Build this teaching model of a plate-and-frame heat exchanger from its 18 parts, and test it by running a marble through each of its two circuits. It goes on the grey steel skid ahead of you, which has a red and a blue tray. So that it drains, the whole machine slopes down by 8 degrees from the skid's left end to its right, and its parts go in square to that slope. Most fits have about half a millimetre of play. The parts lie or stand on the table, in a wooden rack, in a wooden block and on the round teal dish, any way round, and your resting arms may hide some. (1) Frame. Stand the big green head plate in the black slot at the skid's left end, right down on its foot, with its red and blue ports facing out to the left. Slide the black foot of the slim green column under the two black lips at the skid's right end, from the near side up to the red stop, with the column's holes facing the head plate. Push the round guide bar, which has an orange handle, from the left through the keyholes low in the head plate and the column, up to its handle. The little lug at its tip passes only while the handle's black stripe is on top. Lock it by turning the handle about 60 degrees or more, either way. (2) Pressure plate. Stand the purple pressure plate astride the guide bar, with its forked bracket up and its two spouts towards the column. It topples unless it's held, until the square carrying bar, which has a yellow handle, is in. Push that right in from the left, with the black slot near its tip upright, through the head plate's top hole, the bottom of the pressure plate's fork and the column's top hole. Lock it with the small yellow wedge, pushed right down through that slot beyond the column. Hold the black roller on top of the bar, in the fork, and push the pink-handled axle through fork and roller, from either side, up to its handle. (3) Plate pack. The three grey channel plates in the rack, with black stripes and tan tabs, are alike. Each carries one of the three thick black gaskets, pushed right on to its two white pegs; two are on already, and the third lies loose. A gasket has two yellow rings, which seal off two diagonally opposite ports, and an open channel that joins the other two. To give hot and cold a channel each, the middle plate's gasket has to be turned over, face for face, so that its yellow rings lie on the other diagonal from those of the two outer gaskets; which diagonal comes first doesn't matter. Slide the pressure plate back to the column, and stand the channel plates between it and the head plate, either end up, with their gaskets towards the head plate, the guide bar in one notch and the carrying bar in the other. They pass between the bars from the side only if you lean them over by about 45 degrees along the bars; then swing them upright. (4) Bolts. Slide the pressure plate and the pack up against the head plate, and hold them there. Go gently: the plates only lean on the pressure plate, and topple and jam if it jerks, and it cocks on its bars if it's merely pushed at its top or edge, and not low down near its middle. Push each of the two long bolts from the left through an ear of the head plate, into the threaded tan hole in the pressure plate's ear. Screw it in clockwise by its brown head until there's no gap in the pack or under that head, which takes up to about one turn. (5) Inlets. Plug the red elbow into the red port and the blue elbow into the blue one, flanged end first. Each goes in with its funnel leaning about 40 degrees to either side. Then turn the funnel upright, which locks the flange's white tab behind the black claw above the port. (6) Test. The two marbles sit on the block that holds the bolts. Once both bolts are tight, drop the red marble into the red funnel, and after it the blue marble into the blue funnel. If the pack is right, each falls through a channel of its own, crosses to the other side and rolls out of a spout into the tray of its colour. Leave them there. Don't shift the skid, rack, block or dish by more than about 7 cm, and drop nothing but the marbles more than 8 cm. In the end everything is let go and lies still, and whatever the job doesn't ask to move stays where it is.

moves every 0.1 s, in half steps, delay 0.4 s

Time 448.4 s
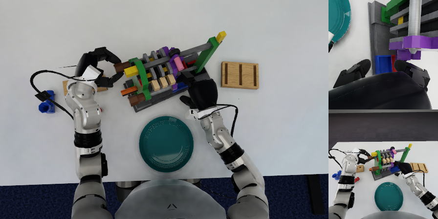C578 R514659300441573534472442576046e559645232 L468639308579556524477491597025e454636240

L504500498543506518490
L504500498543506518490
L504500498543508518490
L504500498543508518490
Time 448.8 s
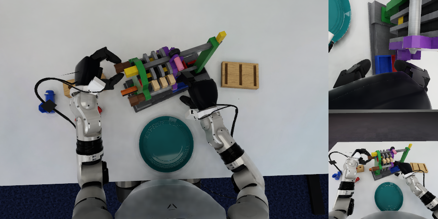C578 R514659300441573534472442576046e559645232 L468639308573558536483465592025e454640235

L504500496543508518490
L504500496543508520490
L504500496543508518490
L504502496543508518490
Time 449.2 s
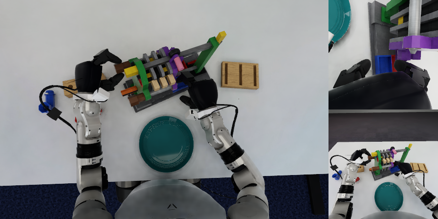C578 R514659300441573534472442576046e559645232 L468639308569555547492441581025e453641232

L504502496543508518490
L504502496541506518490
L504502496539506516490
L504502496529506511490
